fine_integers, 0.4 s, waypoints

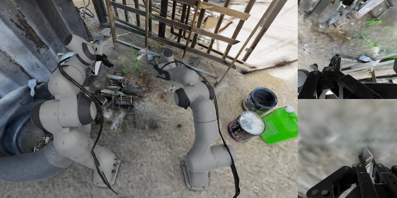R 792 -76 15, 29 11 -95, -44 90 -3, 13. L 634 300 310, 31 -39 -87, 78 62 0, 88. Camera -115 -15 1190, 46 3 -89, 3 -100 -2
79227,-7587,1532,-6400,27604,562,1264,63355,29981,30979,11572,23894,-3051,8760

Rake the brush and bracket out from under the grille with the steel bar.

75214,-7198,2032,-11470,26278,1182,0,63312,29927,30970,11650,23814,-3094,8760
